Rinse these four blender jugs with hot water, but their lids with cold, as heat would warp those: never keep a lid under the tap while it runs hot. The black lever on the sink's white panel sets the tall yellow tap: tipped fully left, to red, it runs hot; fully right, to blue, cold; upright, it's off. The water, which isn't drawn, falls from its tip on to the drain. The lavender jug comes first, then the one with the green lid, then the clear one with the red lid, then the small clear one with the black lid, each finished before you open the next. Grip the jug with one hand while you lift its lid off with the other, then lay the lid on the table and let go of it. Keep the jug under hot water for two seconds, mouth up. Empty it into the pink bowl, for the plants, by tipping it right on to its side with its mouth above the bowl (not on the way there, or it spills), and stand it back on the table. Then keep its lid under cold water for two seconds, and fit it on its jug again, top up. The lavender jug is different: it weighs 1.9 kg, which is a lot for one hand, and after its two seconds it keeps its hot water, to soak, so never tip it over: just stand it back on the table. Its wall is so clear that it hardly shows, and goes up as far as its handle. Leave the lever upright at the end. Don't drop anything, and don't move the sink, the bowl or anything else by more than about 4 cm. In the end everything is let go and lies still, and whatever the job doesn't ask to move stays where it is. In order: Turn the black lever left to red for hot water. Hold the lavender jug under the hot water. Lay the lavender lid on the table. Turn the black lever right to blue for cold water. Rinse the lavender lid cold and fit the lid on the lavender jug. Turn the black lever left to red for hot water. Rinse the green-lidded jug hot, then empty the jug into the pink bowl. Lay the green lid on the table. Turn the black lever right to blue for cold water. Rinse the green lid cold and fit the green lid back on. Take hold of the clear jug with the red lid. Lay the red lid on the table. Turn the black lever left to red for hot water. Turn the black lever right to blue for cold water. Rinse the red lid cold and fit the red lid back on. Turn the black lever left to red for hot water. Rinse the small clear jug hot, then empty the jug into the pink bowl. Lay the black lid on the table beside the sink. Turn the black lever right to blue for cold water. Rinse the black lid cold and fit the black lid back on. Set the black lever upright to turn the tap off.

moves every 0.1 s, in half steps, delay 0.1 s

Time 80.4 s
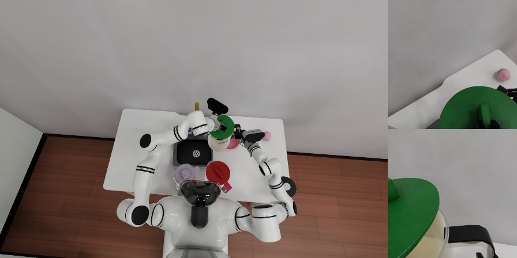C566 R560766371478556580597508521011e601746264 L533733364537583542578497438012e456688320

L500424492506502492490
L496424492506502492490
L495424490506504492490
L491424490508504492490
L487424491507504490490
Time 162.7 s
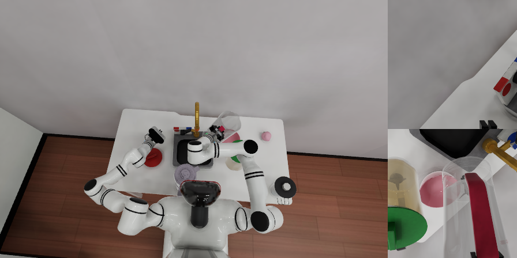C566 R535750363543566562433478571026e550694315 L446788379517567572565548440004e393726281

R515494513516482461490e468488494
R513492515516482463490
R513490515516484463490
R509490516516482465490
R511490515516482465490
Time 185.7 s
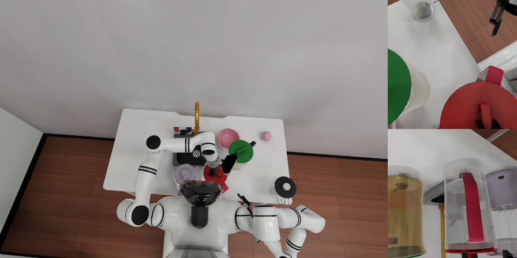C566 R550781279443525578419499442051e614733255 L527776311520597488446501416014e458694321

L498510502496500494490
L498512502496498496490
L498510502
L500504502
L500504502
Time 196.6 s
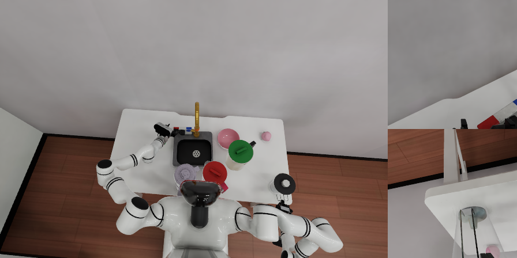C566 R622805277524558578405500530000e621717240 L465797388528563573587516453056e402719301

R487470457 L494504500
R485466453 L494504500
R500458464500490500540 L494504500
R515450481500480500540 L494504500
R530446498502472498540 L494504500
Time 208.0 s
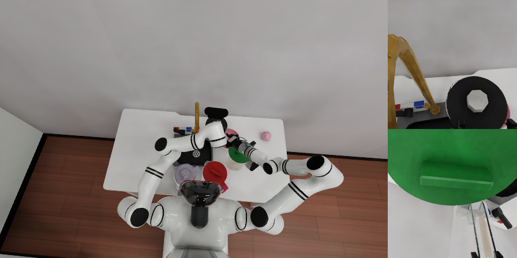C566 R540761358450558565421500439024e603666289 L527741361509586549599498484061e471691316

L503508516498500498500
L506516532496500496500
L504524542496498494500
L506526542496500494500
L504520528
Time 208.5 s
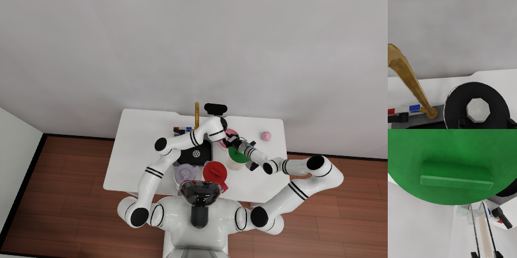C566 R540761358450558565421500439024e603666289 L528745368513587547598495483061e470692317

L503520516
L503524512
L501524514
L501516510
L500512508
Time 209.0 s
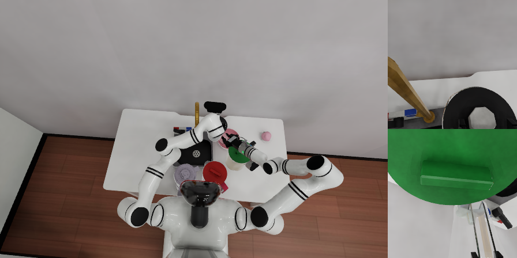C566 R540761358450558565421500439024e603666289 L529750372513588546598494484061e471695317

L500514508
L500514508
L500514508
L500514508
L498512506
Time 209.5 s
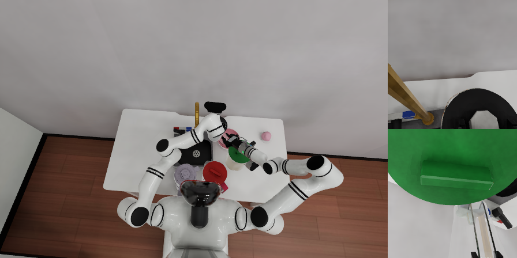C566 R540761358450558565421500439024e603666289 L529753373513588546598494484061e471696316

L498506502500498500460
L498500502500498500460
L500500502500500500460
L502500500500500500463
L502500500500500500463
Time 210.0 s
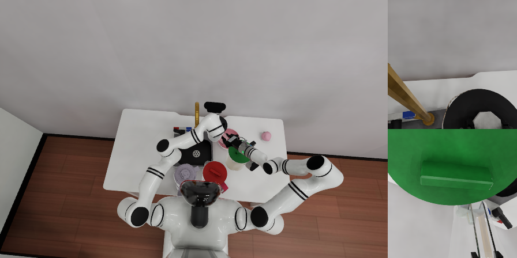C566 R540761358450558565421500439024e603666289 L529754374513588546599494484038e471696316

L500500500500500500463
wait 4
L500478500
L500456500
L501438510
L499436518504500498490
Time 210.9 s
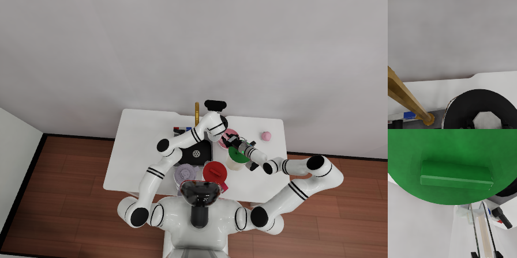C566 R540761358450557565421500439024e603666289 L529747374513588546598494484038e472692316

L500440534508500494490
L503446548512500491490
L501450558514500491490
L499452558514500491490
L491454561513498489490
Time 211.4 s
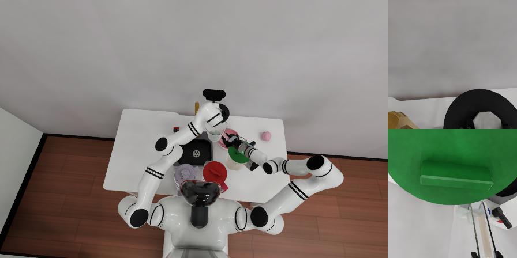C566 R540761358450557565421500439024e603666289 L529734386519582554598490482038e471686315

L488456561513498489490
L478462561512498491490
L471466558510498491490
L461470556508496492490
L455474555506496492490
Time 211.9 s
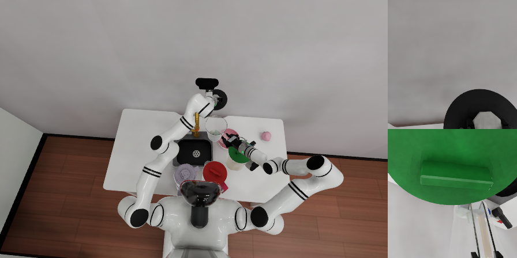C566 R540761358450557565421500439024e603666289 L524725400524575561597484481038e467684317

L447482547504496494490
L438490542502496494490
L436504534500496496490
L436510530500494498490
L437518524498494500490
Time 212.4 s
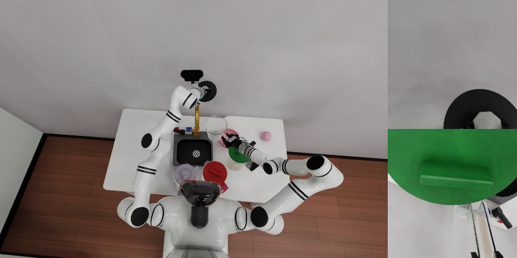C566 R540761358450557565421500439024e603666289 L509724410525574563597481484038e458685320

L435524520
L439534514496496500490
L440544507494494502490
L446548503494494504490
L446548503494496504490
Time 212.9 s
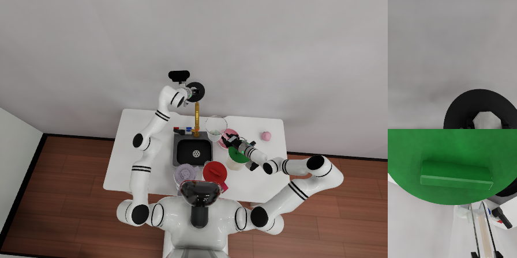C566 R540761358450557565421500439024e603666289 L495734413521576561598482489038e448691322

L444550501494494504490
L446552499494494504490
L448554497494496506490
L448554497494494506490
L450554497496494506490
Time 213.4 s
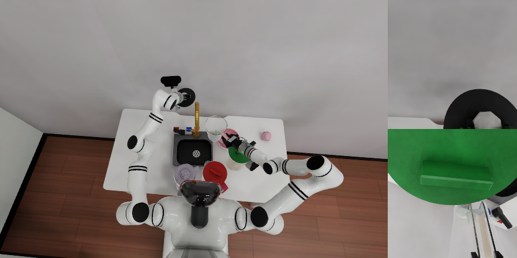C566 R540761358450557565421500439024e603666289 L482747413515580558599485494038e441698322

L452556495496496506490
L454556495496496504490
L454556495496494504490
L453556493496494504490
L453556491496496506490
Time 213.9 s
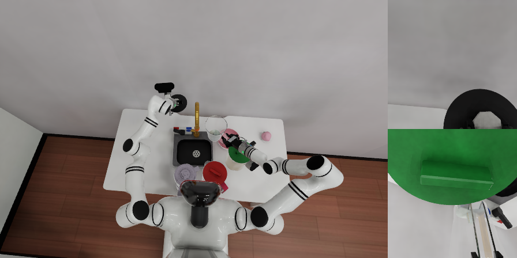C566 R540761358450557565421500439024e603666289 L470761411510582556599489499038e435705321

L453556491496496506490
L455556489496494504490
L455558489498494504490
L455558489498496504490
L457558486498496504490
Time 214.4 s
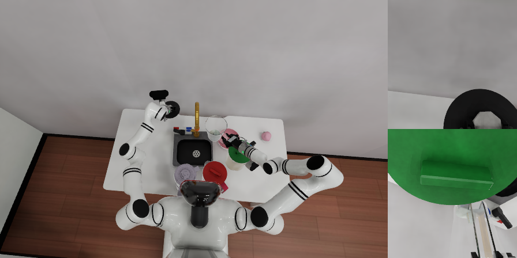C566 R540761358450557565421500439024e603666289 L459775408504584554600493503038e429713318

L457556484498496504490
L459558482496496504490
L459558484496496504490
L463560482498496504490
L463562480498496504490
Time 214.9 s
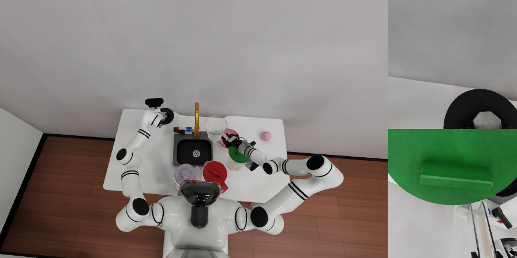C566 R540761358450557565421500439024e603666289 L449789404499585552600497507038e424720314

L467562478e481522483
L471560478498496502490
L475562475
L483564475498498502490
L488568473496500502490
